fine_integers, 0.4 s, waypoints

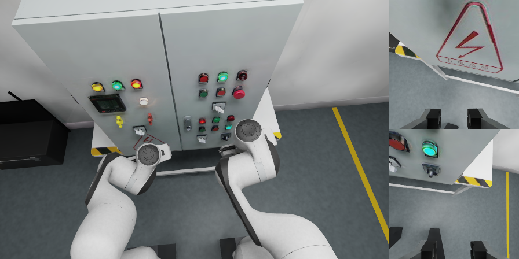R 367 -231 345, 15 -21 -97, 9 -97 22, 32. L 415 183 224, 30 21 -93, 25 -96 -13, 26. Camera 68 -13 1174, 44 -2 -90, -9 -100 -2
36744,-23064,34464,29108,1570,2008,3182,41518,18267,22409,-29057,-3357,-4924,2553

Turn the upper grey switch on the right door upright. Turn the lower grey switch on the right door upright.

42476,-19256,40321,24979,3627,6699,3221,43211,11101,14779,-28979,-5964,-10223,3161
